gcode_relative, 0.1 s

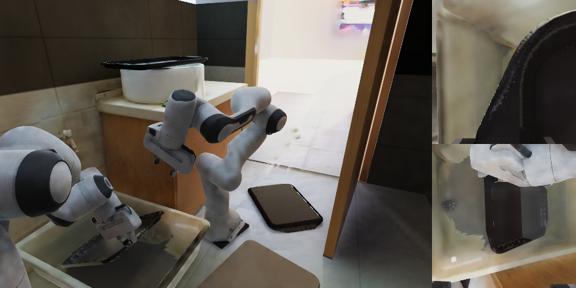R 92 -160 453, 35 -3 -93, 93 -8 36, 66. L 153 -11 219, -58 1 -81, 81 -2 -58, 33. Camera -418 477 864, 40 -83 -38, -90 -44 0

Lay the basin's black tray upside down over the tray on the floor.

T1 G91 G1 X8.4 Y5.3 Z-6.0 A-0.2 B-1.6 C0.2 S66.1
T2 G91 G1 X5.8 Y-0.2 Z10.4 A0.3 B1.8 C-0.1 S26.2
